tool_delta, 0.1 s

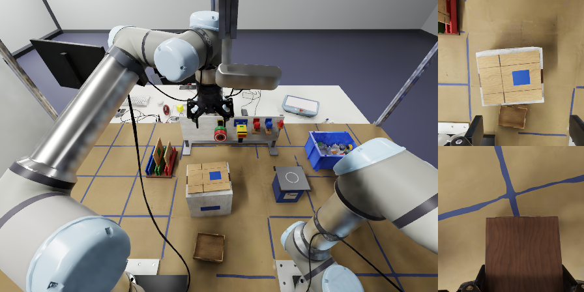R 652 833 388, -13 99 3, -27 -1 -96, 73. L -28 430 493, 0 100 0, 100 0 4, 87. Camera 926, 0 73 68, 100 0 0

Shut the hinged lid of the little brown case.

R486500516501539501460 L500500500500500500501
